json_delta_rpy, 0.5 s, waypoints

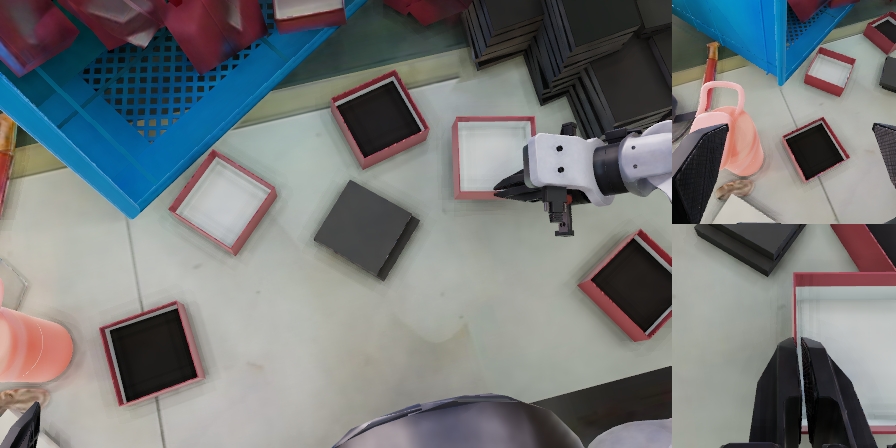R 276 -194 66, 22 68 -70, 97 -23 8, 2. L 163 281 265, 76 -30 -58, -36 -93 1, 82. Camera 111 34 714, 26 -6 -96, -23 -97 0

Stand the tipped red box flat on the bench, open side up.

{"right": {"position": {"x": -11.3, "y": -17.2, "z": -19.7}, "rotation": {"roll": 1.9, "pitch": 3.8, "yaw": -0.7}, "grip": 0.00}, "left": {"position": {"x": 0.0, "y": 0.1, "z": 0.0}}}
